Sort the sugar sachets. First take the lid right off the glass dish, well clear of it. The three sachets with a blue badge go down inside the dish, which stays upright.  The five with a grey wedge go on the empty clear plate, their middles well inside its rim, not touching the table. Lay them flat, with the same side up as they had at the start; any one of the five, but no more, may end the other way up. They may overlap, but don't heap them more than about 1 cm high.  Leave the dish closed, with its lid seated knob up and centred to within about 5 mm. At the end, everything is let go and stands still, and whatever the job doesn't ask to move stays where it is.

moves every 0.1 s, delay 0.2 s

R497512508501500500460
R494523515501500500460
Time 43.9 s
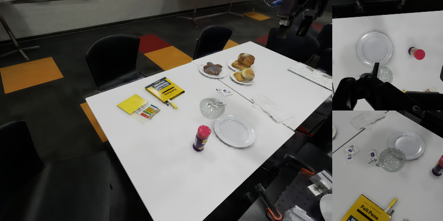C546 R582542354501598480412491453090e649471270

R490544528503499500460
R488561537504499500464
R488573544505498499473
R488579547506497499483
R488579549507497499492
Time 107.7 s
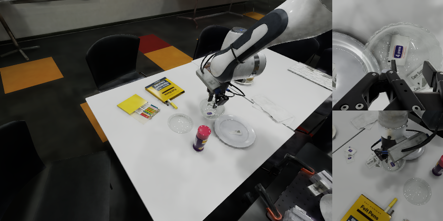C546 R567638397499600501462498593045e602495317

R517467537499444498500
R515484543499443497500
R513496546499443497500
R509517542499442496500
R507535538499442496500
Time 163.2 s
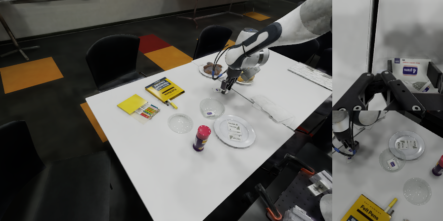C546 R600655441500600500425500434056e621521348

hold
hold
R499500502
R499500502
R499500502
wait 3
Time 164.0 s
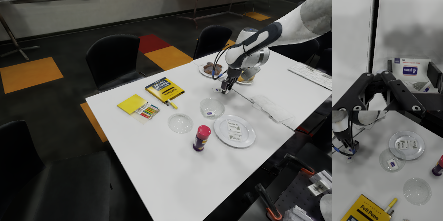C546 R601655441500600499425500434056e621520348

hold
R499492500
R499483500
R493464491
R487448481
R473448457
R461453435
R453465418
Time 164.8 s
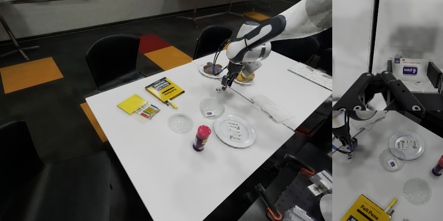C546 R597645441499600500426499433056e620514344

R451472410
R453477411502502498490
R457478414503502499490
R465481424503502499490
R471484434504502499490
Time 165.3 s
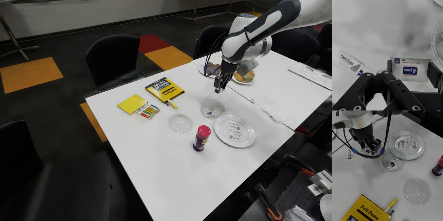C546 R578635416499600497426497432056e616499331

R482495453504503499490
R490505468504503499490
R499507483504502499490
R503505494504502499490
R504501500504502499490
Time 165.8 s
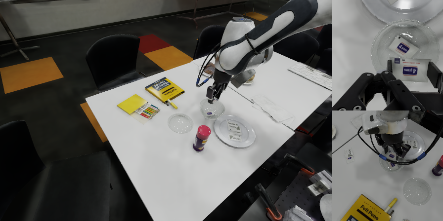C546 R566633394500600497426498433056e613491321

R502498502504502499490
R502498503504502499490
R502498502504502499490
R502498501503502500490
R501498499
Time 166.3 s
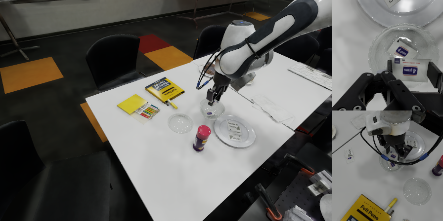C546 R567634394500600498426499433056e613491320

R501497499
R500497499
hold
hold
hold
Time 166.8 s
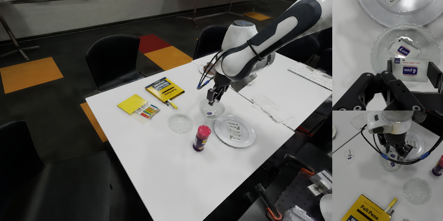C546 R567634394500600500425500434056e613491320

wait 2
R502515500
R504529499
R504540500
R503547502
R501539504
R499529505
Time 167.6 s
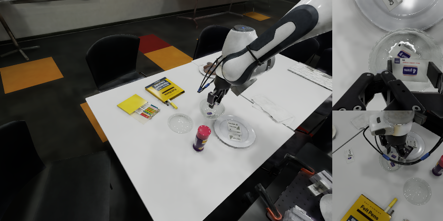C546 R568639392500600501425501434056e612492321

R498517507
R497509509
R496506509
R496506509
R497506508
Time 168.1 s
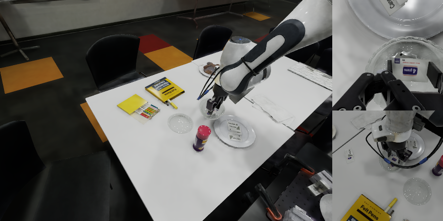C546 R569646391501600501425501434056e610496324

R498507506
R498506504
R498504502
R498502500
hold
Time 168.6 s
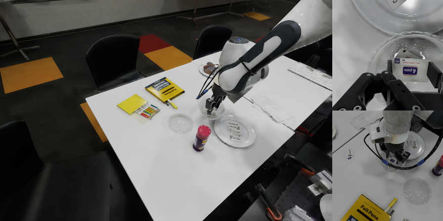C546 R569647393501600501424501435056e609497325

R500498498
R500498498
R501498498
R501498498
R501498499
